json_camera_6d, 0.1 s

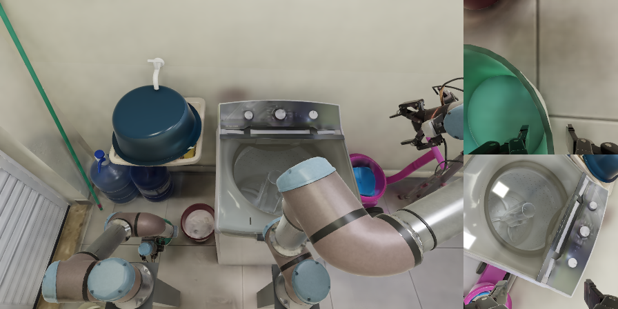R 542 -82 823, -27 10 96, -41 -91 -2, 88. L -525 661 1788, -3 32 95, -2 95 -32, 46. Camera 1941, 3 -54 -84
{"right": {"position": [0.542, -0.082, 0.823], "rotation": [-0.870, 0.398, -0.290, -0.410, -0.912, -0.020], "gripper": 0.088}, "left": {"position": [-0.525, 0.661, 1.788], "rotation": [1.000, 0.026, 0.018, -0.019, 0.948, -0.318], "gripper": 0.046}}

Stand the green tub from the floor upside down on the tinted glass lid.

{"right": {"position": [0.542, -0.082, 0.823], "rotation": [-0.870, 0.398, -0.290, -0.410, -0.912, -0.021], "gripper": 0.088}, "left": {"position": [-0.525, 0.663, 1.790], "rotation": [1.000, 0.026, 0.018, -0.019, 0.948, -0.318], "gripper": 0.006}}
